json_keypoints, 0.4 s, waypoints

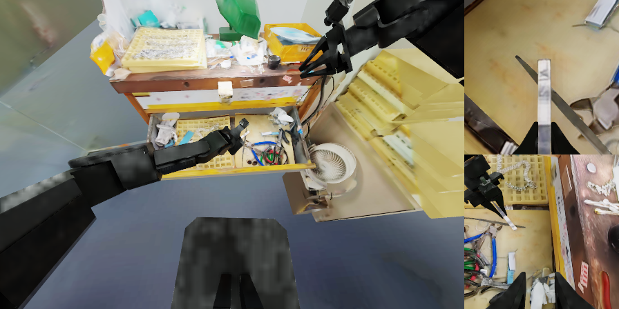R 610 -173 318, 20 67 -71, 96 1 28, 22. L 580 -3 46, 61 -47 -64, -73 -65 -22, 9. Base. Camera 219 21 505, 52 1 -85, 2 -100 0
{"right": {"points": [586.3, -253.3, 403.5, 590.6, -172.8, 312.2, 630.4, -172.3, 323.9]}, "left": {"points": [506.8, 53.8, 122.5, 569.3, -12.3, 42.9, 590.7, 6.8, 49.3]}, "base": [0.0, 0.0, 0.000]}

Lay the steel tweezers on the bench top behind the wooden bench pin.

{"right": {"points": [586.3, -253.3, 403.5, 590.2, -172.8, 312.1, 630.8, -172.2, 324.1]}, "left": {"points": [492.8, 51.2, 152.3, 555.9, -11.1, 70.6, 572.5, 3.5, 75.4]}}
